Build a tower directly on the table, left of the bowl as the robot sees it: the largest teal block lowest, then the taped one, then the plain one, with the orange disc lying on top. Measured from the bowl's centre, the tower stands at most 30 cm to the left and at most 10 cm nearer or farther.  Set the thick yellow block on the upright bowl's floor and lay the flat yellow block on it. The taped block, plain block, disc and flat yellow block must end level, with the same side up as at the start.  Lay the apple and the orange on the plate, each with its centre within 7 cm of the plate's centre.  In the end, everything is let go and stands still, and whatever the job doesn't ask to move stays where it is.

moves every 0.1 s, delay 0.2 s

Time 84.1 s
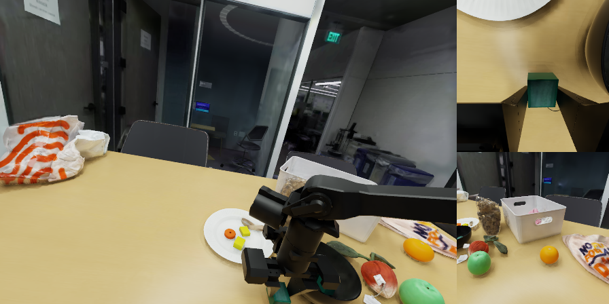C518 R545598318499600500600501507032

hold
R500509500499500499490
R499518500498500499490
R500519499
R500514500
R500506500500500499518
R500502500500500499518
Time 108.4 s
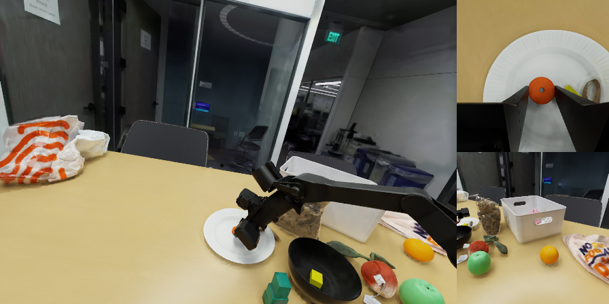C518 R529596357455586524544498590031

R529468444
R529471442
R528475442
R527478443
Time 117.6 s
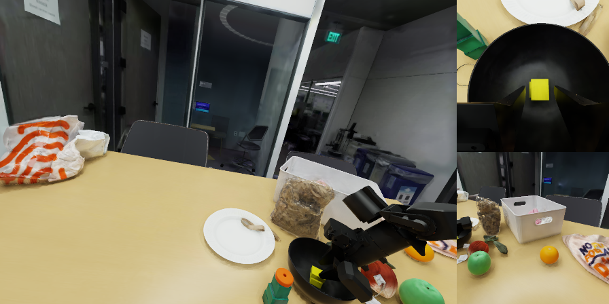C518 R579593336459589521545500589041

R558474515502513501510
R563481516502515501514
R563484517503516501508
R564487517503517501515
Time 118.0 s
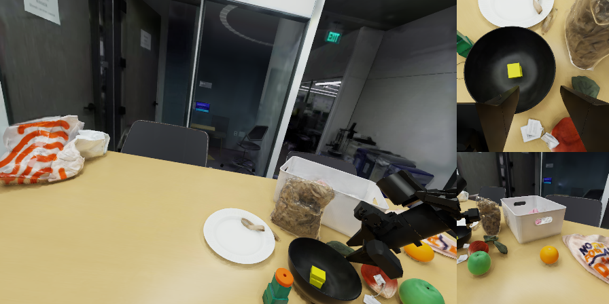C518 R601582342462587531561498580058

R565489517503518502508
R565492517503518502514
R565493517503518502508
R565495517503518502508
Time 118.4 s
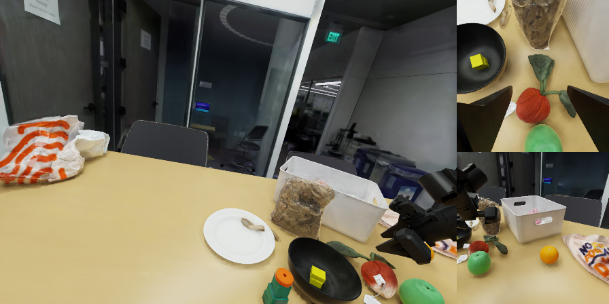C518 R627578349469585543579497562077

R565496517503519502500
R566499518503518502500
R565500518503517502500
R565504517503516502500
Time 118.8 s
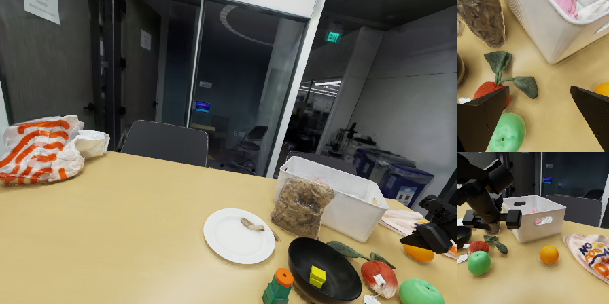C518 R653577356479582553592497540084

R565506517503516501500
R562512516503513501500
R558517515502511500500
R540521511501508501500
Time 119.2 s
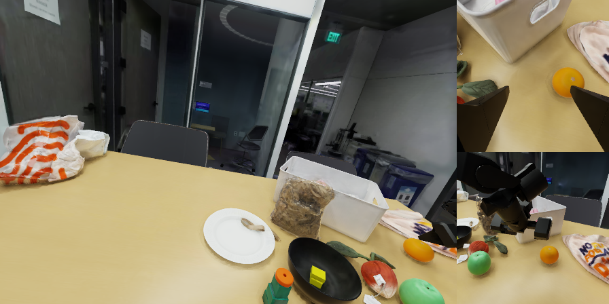C518 R678580363490580559598498519084

R524524507501505501500
R508515503
R502505501
hold
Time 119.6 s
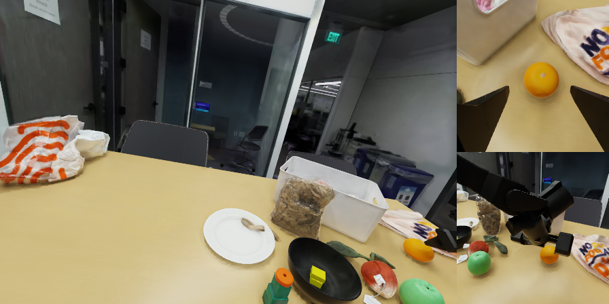C518 R690589365494579561599499512084

hold
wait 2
R502510504500501500500
R504521509500502499500
R502528515
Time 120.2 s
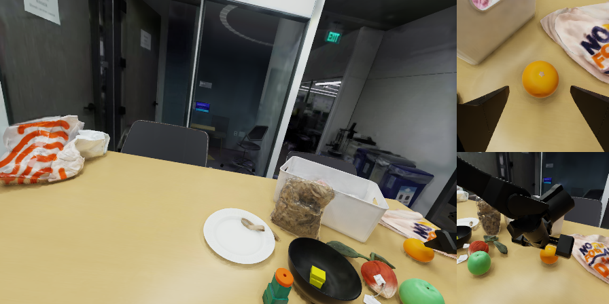C518 R690589366494579561599499511084

R500527520
R499521517
R499515512
R500510508
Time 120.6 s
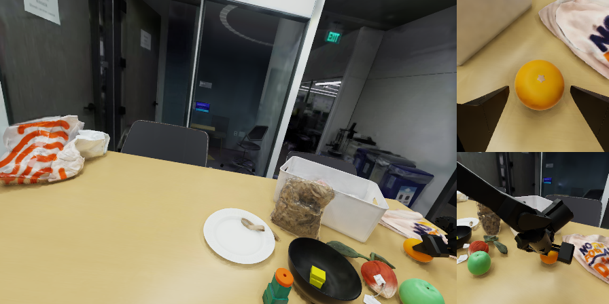C518 R690600372495579561599499510084

R500507506
R500504503500501501460
R500502502500501501460
R500501501500500500460
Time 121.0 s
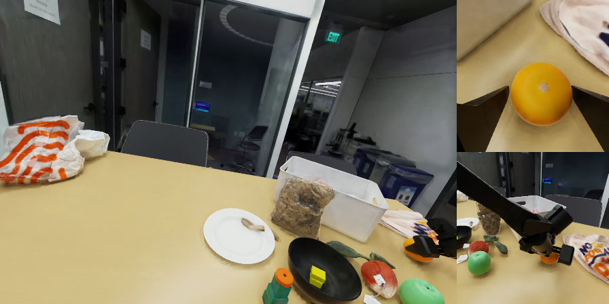C518 R690603375495579561600499510074

R499501501500500500460
R500501500500500500460
R501500500500500500460
R499501499
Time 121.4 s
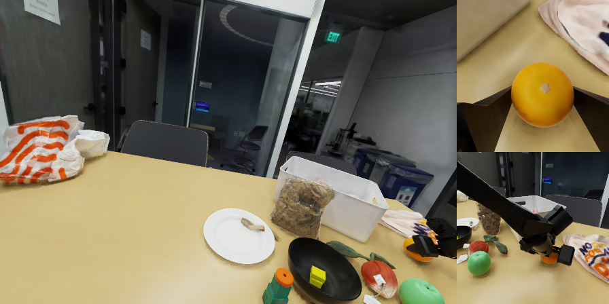C518 R690603375495579561600499509070

hold
R499492492
R499484485500500499490
R490472472500499497490
R479465464499498496490
R464465463499497498490
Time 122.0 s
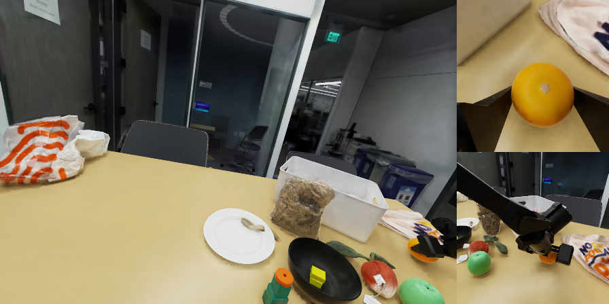C518 R689597369496579561600498509070

R455468465499496499490
R446474470499495501490
R443477474499495501490
R439480479499494503490
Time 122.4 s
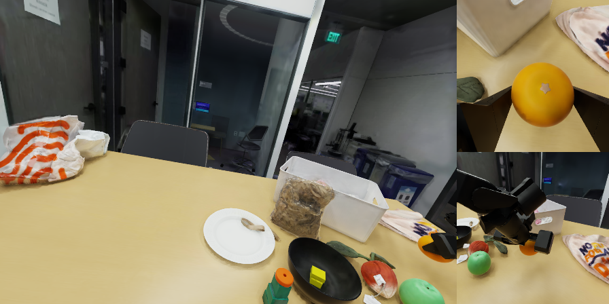C518 R672583355494580560599496515070

R437482482498494503490
R436484487498493504490
R434485490498493505490
R434487494498492505490
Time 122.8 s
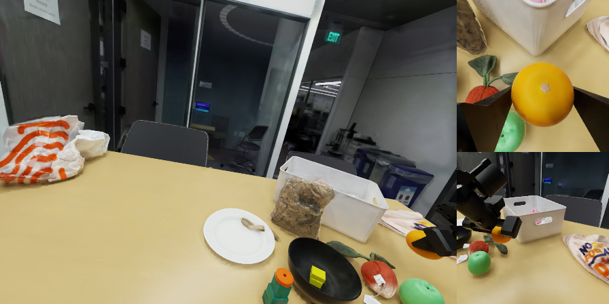C518 R647576348486581557597500524070

R433488497498492504490
R433490501499493504490
R433491503499493504490
R433493506499493503490
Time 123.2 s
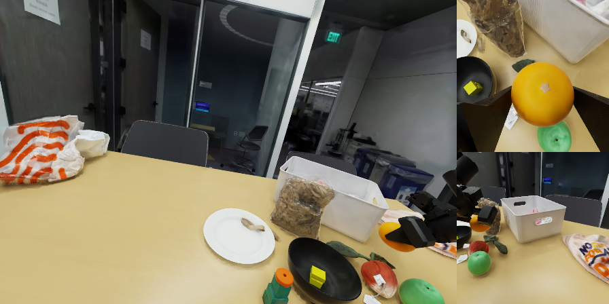C518 R620571347476582552594506534070

R434495508499493502490
R433496511500493501490
R434497513501494501490
R435498515502494500490
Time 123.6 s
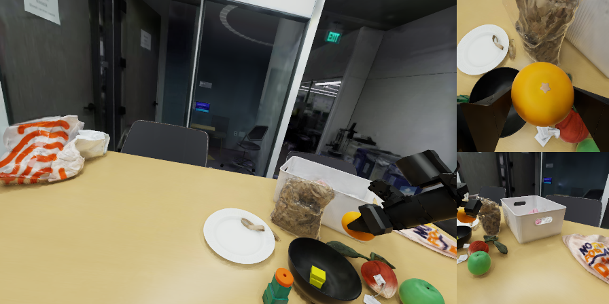C518 R593570350469582548590509543070

R435499517502495500490
R436503519502495499490
R437504521502495499490
R438507523503496499490
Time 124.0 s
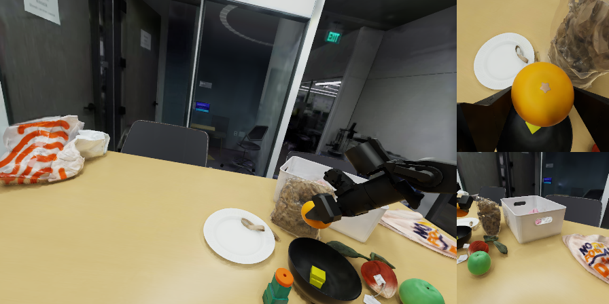C518 R567571356465581547586508550070

R439510524503496499490
R441515525503497499490
R442518527503497499490
R449527526503498499490
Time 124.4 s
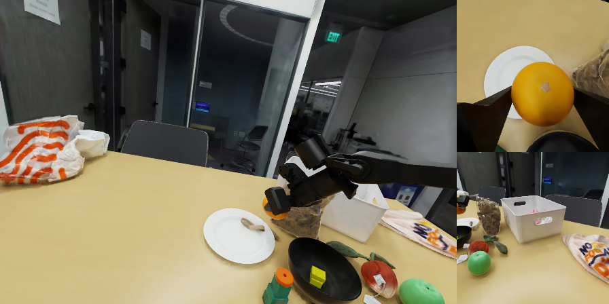C518 R542576365464580548583504555070

R456533524503498498490
R472533516503498498490
R486529509
R495516503
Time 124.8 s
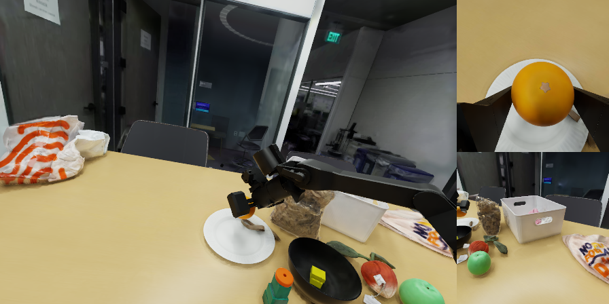C518 R525590374465580549582500558070

R499504501
R500498500
R499498500
hold
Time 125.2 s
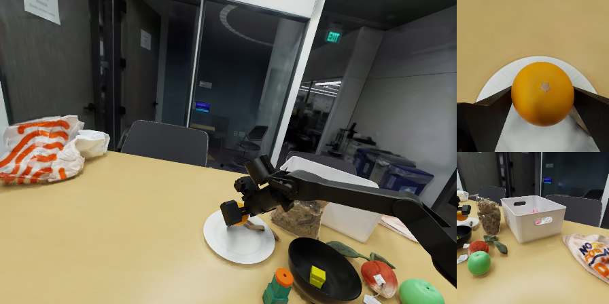C518 R524594375465579550581499558070

R500498501
hold
hold
hold
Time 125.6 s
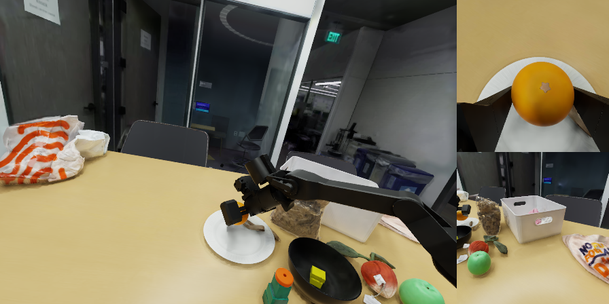C518 R524594375465579550581499558070

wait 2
R497508503
R493515506
R495518505
R498517502
R500512501
R499509500
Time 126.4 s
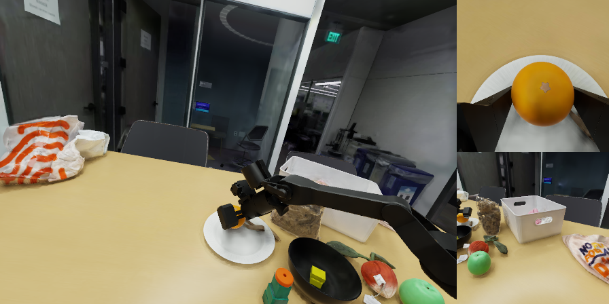C518 R523600376465579550581499558070

R500505500500500500517
R501502500500500500517
R501501500500500500516
hold
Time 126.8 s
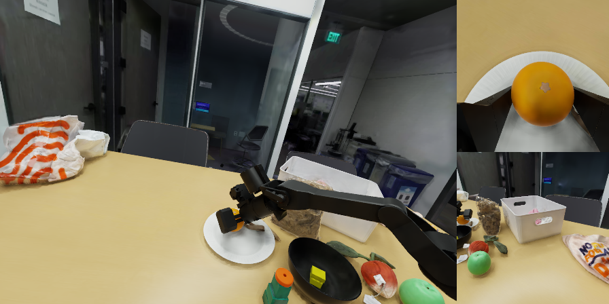C518 R523602376465579550581499558087

hold
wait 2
R504492494
R508483487
R519470478499500500500
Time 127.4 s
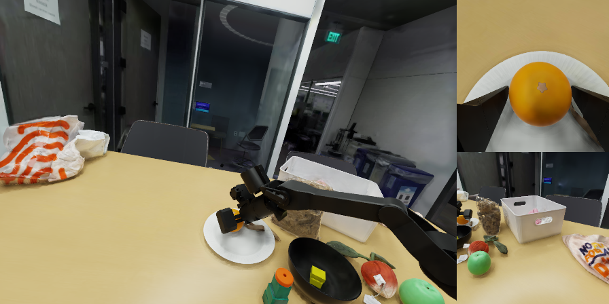C518 R523602376465579550581499558085

R527464470497500500500
R540467466495500499500
R547472465495499498500
R554480465494499497500
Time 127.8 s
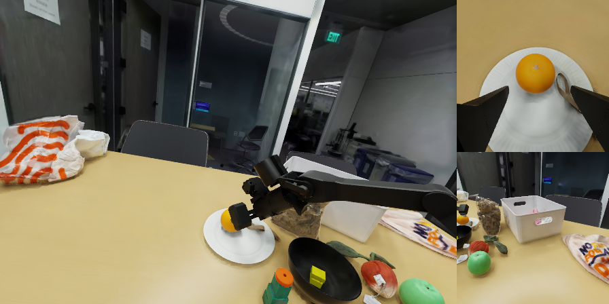C518 R533588365465581548581501558085

R555484466494499498500
R557488468494500498500
R559491470494499497500
R560494471493499497500
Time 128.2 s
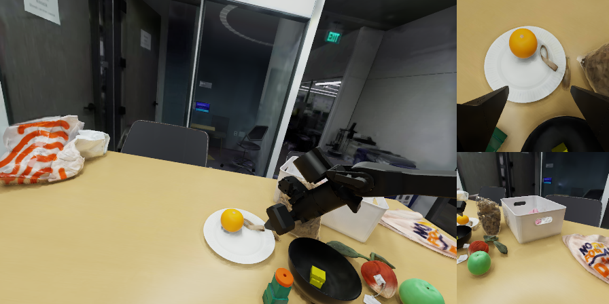C518 R555580352467585540581503559085

R560495472493499497500
R562497473494500497500
R562498474494500497500
R563500475495499497500
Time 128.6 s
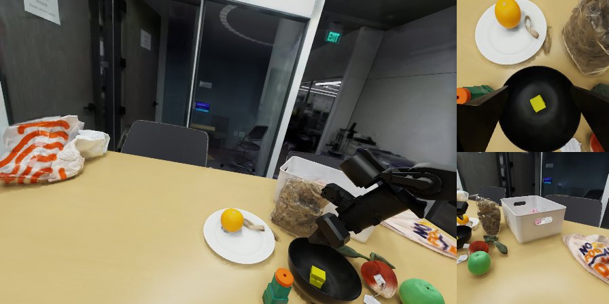C518 R580577341470590532581505559085

R563501476495499497500
R563504478497500496500
R563505479497500496500
R564506482498500496500
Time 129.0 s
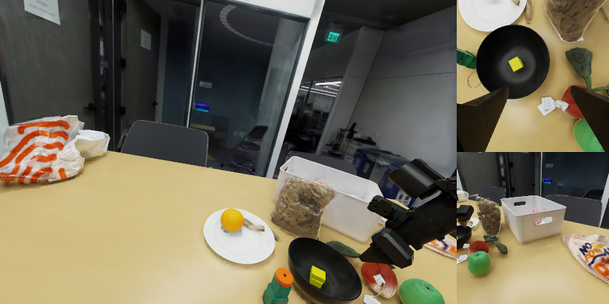C518 R606577331474593526581506559085

R565507483500500497500
R563510485501501496500
R560512487502501495500
R546513491502500496500
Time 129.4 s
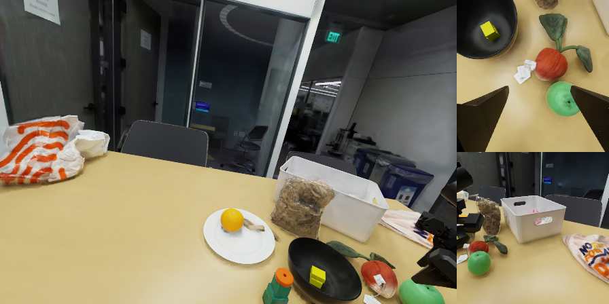C518 R631580324478594525581503559085

R532513495
R515508498
R505503499
hold
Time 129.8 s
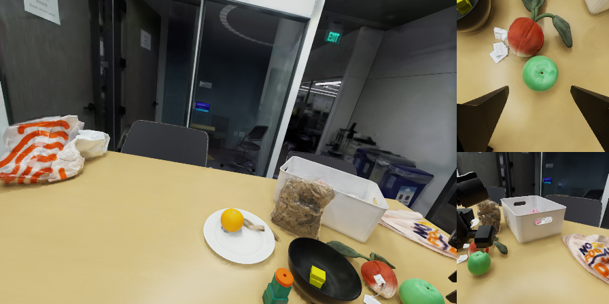C518 R645584322481595527581500559085

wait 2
R497511506500501499500
R494522512
R492531513
R493534512
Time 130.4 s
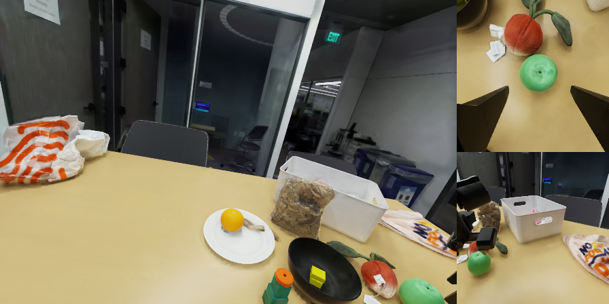C518 R644588324482595527581499558085

R495528509
R496521506
R498513504
R498510503
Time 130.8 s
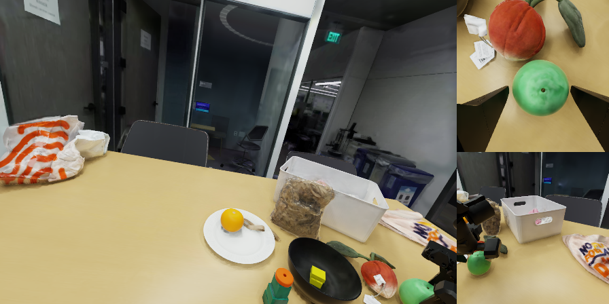C518 R642600327482595527581499558085

R499505502500500500460
R499502501500500500460
R500501500500500500460
R501500500500500500460
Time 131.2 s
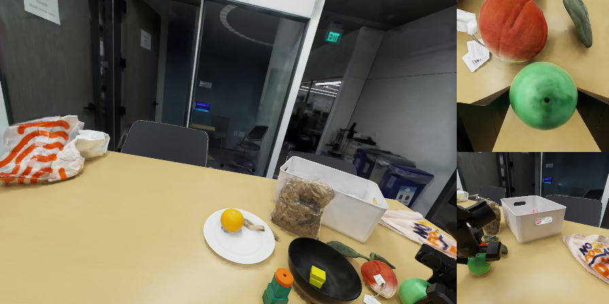C518 R641602328482595527581499558071

R500500499500499500460
R500500500500499500460
hold
hold
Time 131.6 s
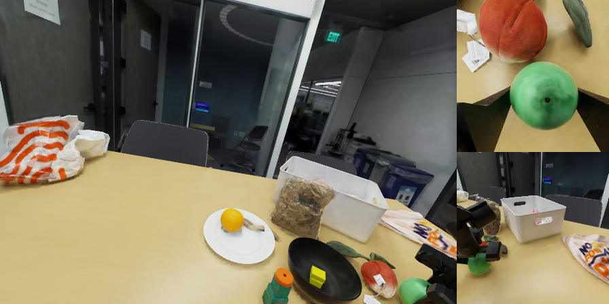C518 R641602328482595527581499558071

R502490496
R504479493
R505459489500500499490
R504447485500501498490
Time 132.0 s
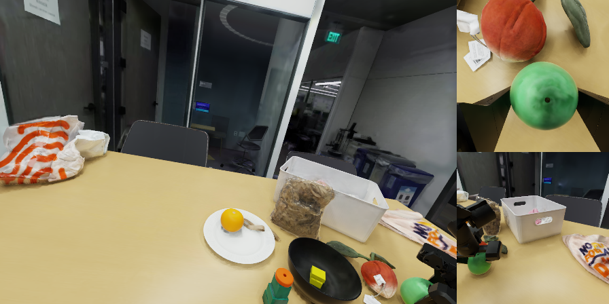C518 R642599327482595526581500558071

R489442488
R472445490499500501490
R454457500497499503490
R444469505496499503490
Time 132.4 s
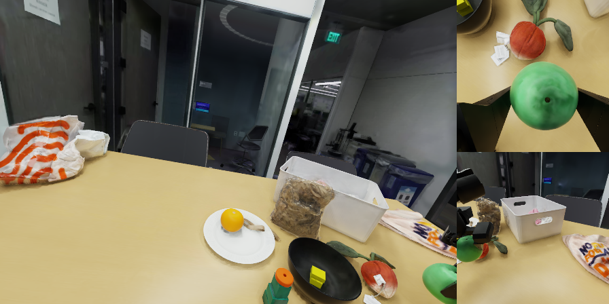C518 R638577323483595526581499558071

R438482512497499503490
R437488515498500503490
R436496518
R436499520
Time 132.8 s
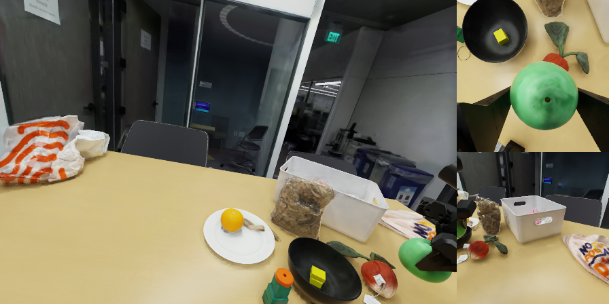C518 R614569326480596521580504559071

R438504522
R439505523
R439508524
R439510524501500500490
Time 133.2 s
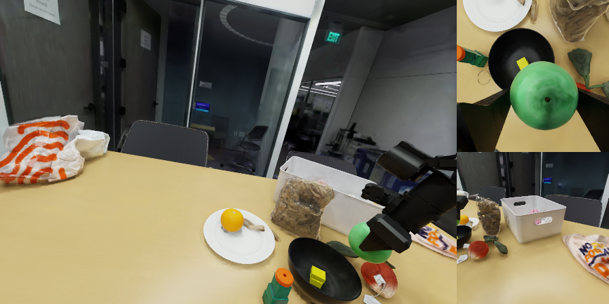C518 R588570334480596520580504559071

R440512525502501500490
R440514526503501500490
R441517527503501500490
R443519527503500500490
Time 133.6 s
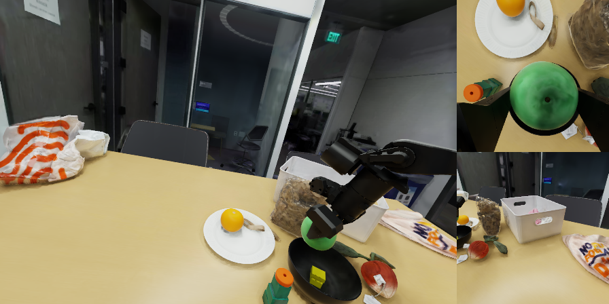C518 R564576344481596523581502559071

R447524526
R451527525502500499490
R467527517
R481525511
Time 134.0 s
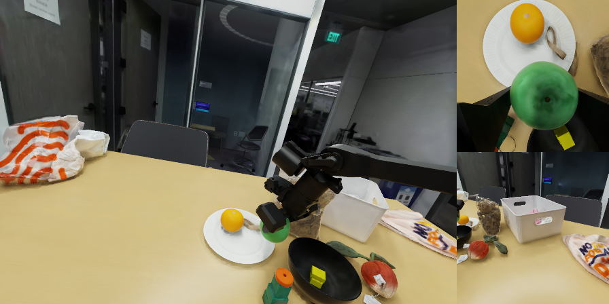C518 R542587354482595525581500559071

R492514505
R497504503
R500498501
hold
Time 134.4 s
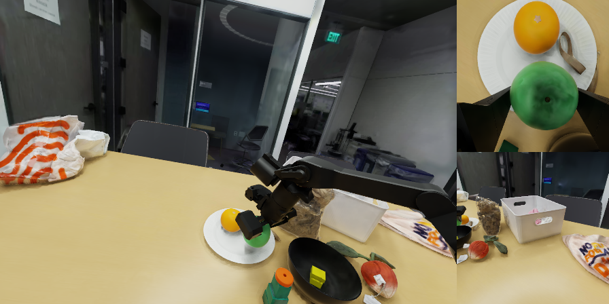C518 R538594356482595526581499559071

hold
R501498501
hold
hold
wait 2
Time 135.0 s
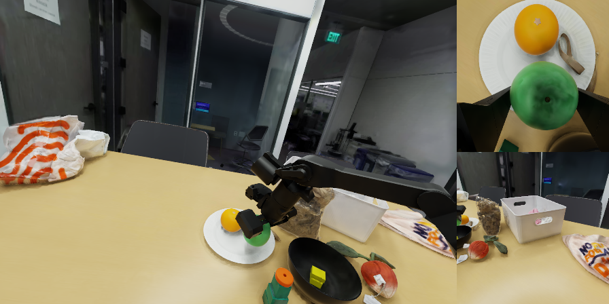C518 R538593356482595526581499559071

R497509503501500500490
R493515506
R494518503
R497516501
R499511501
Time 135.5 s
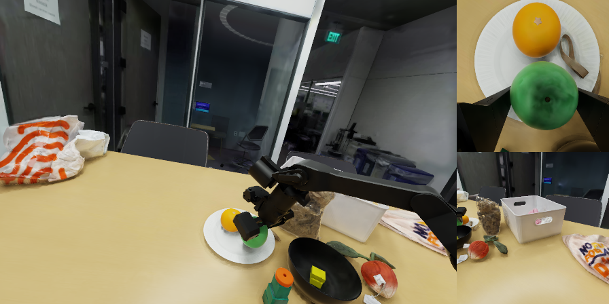C518 R536598358482595527581498559071

R500508500
R500504500500501501516
R500501500500501501516
R500500500500500500516
